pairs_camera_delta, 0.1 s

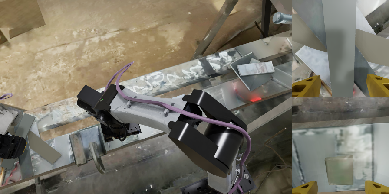R -73 110 796, 1 40 92, 96 -26 11, 53. L -396 137 755, 5 24 97, 96 25 -11, 53. Camera 804, 0 -38 -92

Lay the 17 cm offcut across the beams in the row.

R: position x=-1 y=+1 z=+5 rotation rx=+0.5 ry=-0.1 rz=+0.2 grip=-1 | L: position x=-1 y=+2 z=+9 rotation rx=+0.4 ry=-0.3 rz=+0.1 grip=+1
